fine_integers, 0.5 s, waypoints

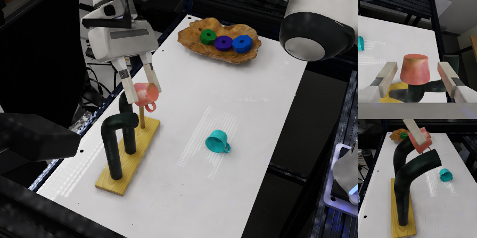R 559 202 283, -55 43 -71, 12 89 45, 79. Camera 229 709 870, 28 -60 -75, -90 -43 0
55856,20236,28268,323,-24645,-6327,7856

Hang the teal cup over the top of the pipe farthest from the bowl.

53591,17313,34172,329,-24636,-6356,7980
